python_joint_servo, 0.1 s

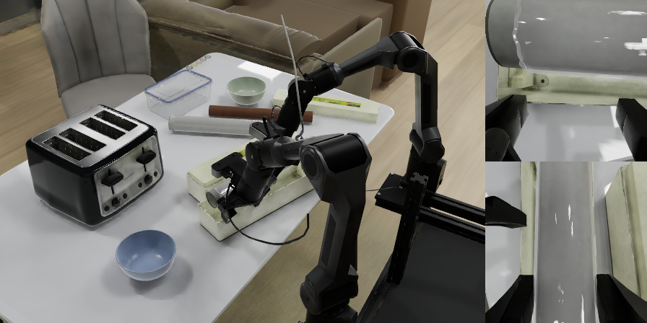R joints 39 103 -74 20 39 -41, 306 16 104, 16 44 -88, 94 -33 1, 43. L joints -29 94 -53 7 35 -21, 292 140 77, 34 -12 -93, -29 -96 2, 71. Camera -233 948 939, 43 -67 -60, -84 -54 0
right.servo_j([0.675, 1.797, -1.299, 0.344, 0.679, -0.720])
right.gripper.move(0.043)
left.servo_j([-0.506, 1.638, -0.919, 0.115, 0.613, -0.374])
left.gripper.move(0.071)

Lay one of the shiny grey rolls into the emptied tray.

right.servo_j([0.684, 1.825, -1.310, 0.347, 0.679, -0.710])
right.gripper.move(0.026)
left.servo_j([-0.507, 1.654, -0.911, 0.119, 0.601, -0.378])
left.gripper.move(0.070)
